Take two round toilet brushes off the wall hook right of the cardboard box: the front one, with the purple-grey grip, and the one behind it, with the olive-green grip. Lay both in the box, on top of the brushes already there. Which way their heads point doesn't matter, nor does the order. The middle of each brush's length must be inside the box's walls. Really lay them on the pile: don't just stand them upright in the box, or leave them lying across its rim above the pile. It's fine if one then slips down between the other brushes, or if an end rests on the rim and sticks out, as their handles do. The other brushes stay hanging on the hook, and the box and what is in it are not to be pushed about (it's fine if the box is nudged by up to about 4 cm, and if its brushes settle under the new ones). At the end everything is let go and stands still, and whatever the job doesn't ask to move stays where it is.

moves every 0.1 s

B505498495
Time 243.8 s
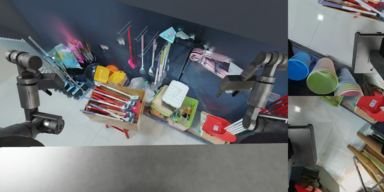C561 R633676351500600497600500502096e642657300 L366672351500600499600500503096e364656300 E500560

B510497491
B514496488
B518494486
B520493484
B520492484
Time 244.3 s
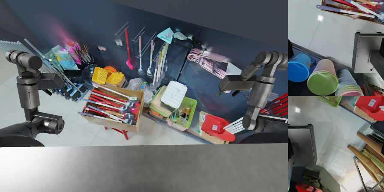C561 R631673348500600497600500502096e640653296 L364668347500600499600500503096e362653295 E500560

B521492483
B520492483
B520492483
B520492483
B521493483
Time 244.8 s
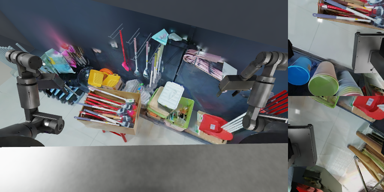C560 R633674347500600497600500499096e640654295 L366669354500600499600500500096e362654302 E500560

B521493483
B521493483
B521492483
B521492483
B520492483
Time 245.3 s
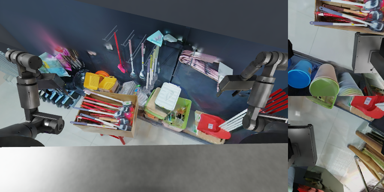C560 R632675351500600497600500502096e640656299 L364671352500600499600500502096e362655300 E500560

B520492483
B520492483
B520493484
B521493484
B521493483
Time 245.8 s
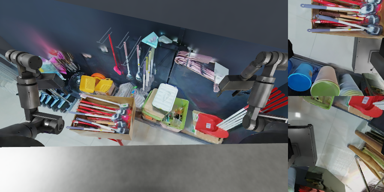C560 R635675351500600497600500501096e643655300 L368671353500600499600500502096e366655301 E500560

B521492483
B521492483
B521492483
B521492483
B521493483
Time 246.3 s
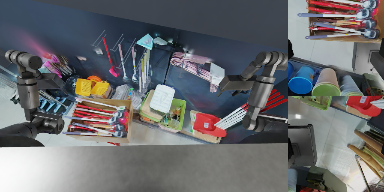C560 R632675354500600497600500501096e640656302 L365671355500600499600500502096e363656303 E500560

B521493483
B520493483
B520492483
B520492483
B521492483
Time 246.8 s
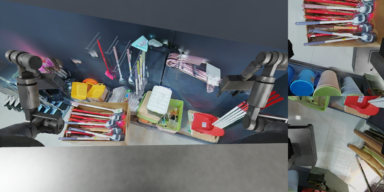C560 R630679348500600497600500503096e639660297 L363675347500600499600500503096e362660295 E500560

B521492483
B521493483
B521493484
B521493483
B521493483
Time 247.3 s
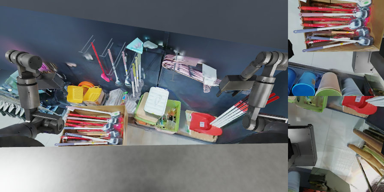C560 R631677353500600497600500502096e640657301 L364672351500600499600500503096e362657299 E500560

B521492483
B521492483
B521492483
B521493483
B521493484
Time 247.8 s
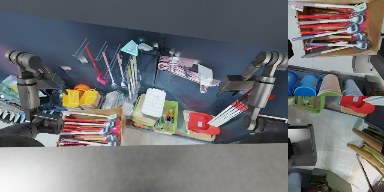C561 R633678351500600497600500502096e641659299 L366674350500600499600500503096e364659298 E500560

B521493483
B520493483
B520493483
B520493483
B521492483
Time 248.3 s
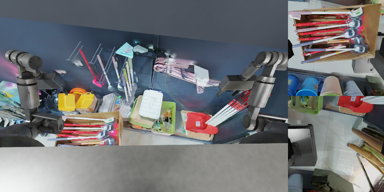C560 R631676350500600497600500500096e639657299 L364672355500600499600500501096e361656303 E500560

B521492483
B521492483
B516494487
B512496492
B507497495
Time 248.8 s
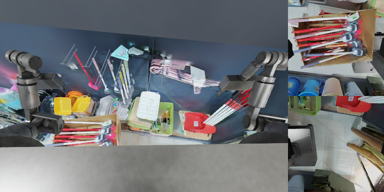C560 R632673353500600497600500501096e641654301 L365669354500600499600500502096e363653302 E500560

hold
hold
hold
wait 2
R500507500e500507500 L500507500e500507500
R500514500e500514500 L500514500e500514500
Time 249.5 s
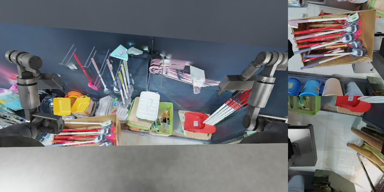C560 R637676351500600497600500502096e645656299 L369671351500600499600500503096e367656299 E500560

R500518500e500518500 L500518500e500518500
R500518500e500518500 L500518500e500518500
R500518500e500518500 L500518500e500518500
R500518500e500518500 L500518500e500518500
R500518500e500518500 L500518500e500518500
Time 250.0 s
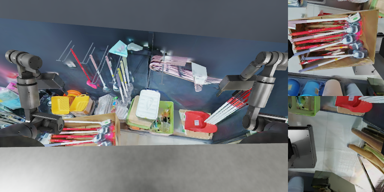C560 R633677355500600497600500502096e642658304 L366673355500600499600500503096e364657303 E500560

R500518500e500518500 L500518500e500518500
R500518500e500517500 L500518500e500517500
R500518500e500517500 L500518500e500517500
R500517499e500519503 L500517499e499519503
R500518500e500521503 L500518500e499521503
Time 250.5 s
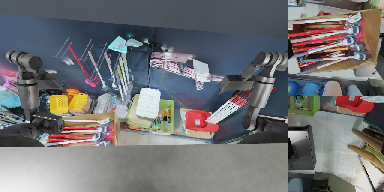C560 R633676353500600497600500501096e641656301 L366672355500600499600500502096e364656302 E500560

R500518500e500519501 L500518500e500519501
R500517500e500518501 L500518500e500518500
R500517500e500517501 L500517500e500518500
R500512501e501511500 L500511500e500511500
R500506500e500506500 L500506501e500506500
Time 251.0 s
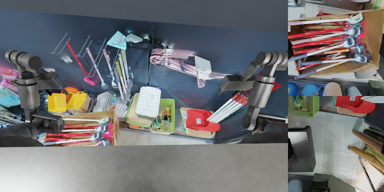C560 R631676350500600497600500501096e639656298 L363671352500600500600500502096e361656300 E500560

R500503500e500503500 L500503500e500503500
R500503500e500504501 L500503499e500504501
R500503500e500505502 L500503500e500505502
R500503500e501505503 L500503500e500505503
R500503500e501506503 L500503500e499506503
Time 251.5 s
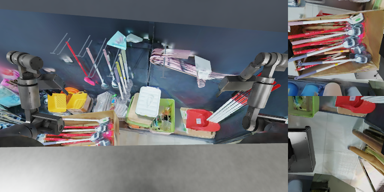C560 R631677350500600497600500501096e638657298 L363673352500600500600500502096e361656299 E500560

R500503500e501507504 L500503500e499506504
R500504500e500505501 L500504501e500505501
R500503500e500503500 L500503500e500503500
R500503500e500504501 L500503499e500504501
R500502500e500505502 L500503500e500505502
